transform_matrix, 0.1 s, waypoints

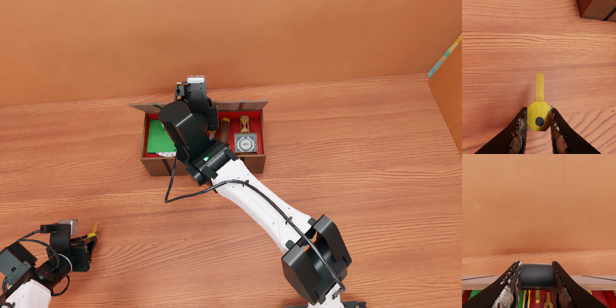R 512 13 303, 95 -6 -30, -6 -100 0, 26. L 243 339 71, 64 -25 -73, -15 -97 21, 25. Camera 62 -36 909, 43 -3 -90, -9 -100 -1
right matrix: 0.297 -0.063 0.953 0.512 -0.023 -0.998 -0.058 0.013 0.955 -0.004 -0.298 0.303; gripper: 0.026
left matrix: 0.755 -0.145 0.640 0.243 0.028 -0.967 -0.252 0.339 0.656 0.208 -0.726 0.071; gripper: 0.025

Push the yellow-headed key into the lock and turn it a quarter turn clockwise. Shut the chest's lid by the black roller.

right matrix: 0.318 -0.063 0.946 0.468 -0.025 -0.998 -0.058 0.015 0.948 -0.005 -0.319 0.276; gripper: 0.000
left matrix: 0.739 -0.109 0.665 0.260 0.153 -0.934 -0.323 0.296 0.656 0.340 -0.674 0.085; gripper: 0.000
